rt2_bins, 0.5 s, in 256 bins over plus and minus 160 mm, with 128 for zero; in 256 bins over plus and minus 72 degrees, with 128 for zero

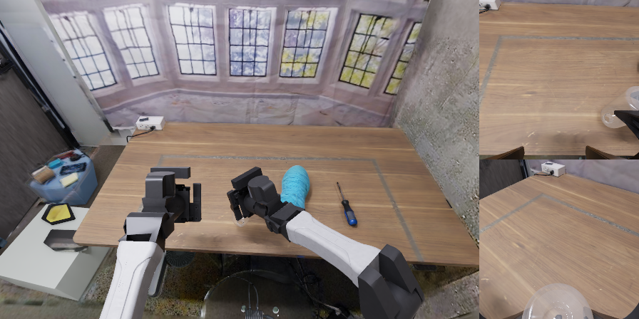R 399 94 153, 66 57 -50, 64 -77 -4, 58. L 316 249 240, 76 -2 -65, 0 -100 2, 74. Camera -46 61 842, 69 5 -72, 5 -100 -2

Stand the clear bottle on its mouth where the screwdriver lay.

0 127 128 125 128 129 129 115 128 128 128 128 128 128 3
